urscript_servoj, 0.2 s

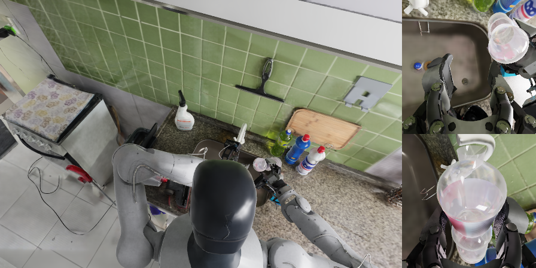R joints 24 15 -39 -136 -73 11 -1, 411 -238 296, 86 50 -7, 36 -51 78, 67. L joints 122 82 -147 -117 -94 20 18, 385 -134 324, 55 -58 -60, -43 -82 39, 48. Camera -100 39 1296, 55 3 -84, 7 -100 2
servoj([0.4141, 0.2619, -0.6817, -2.3807, -1.2654, 0.1843, -0.0242]) # right
rq_move(114) # right
servoj([2.1342, 1.4307, -2.5663, -2.0501, -1.6358, 0.3544, 0.3125]) # left
rq_move(154) # left

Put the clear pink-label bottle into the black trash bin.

rq_move(199) # right
servoj([2.1113, 1.4265, -2.5700, -2.1016, -1.5212, 0.2930, 0.3912]) # left
rq_move(153) # left
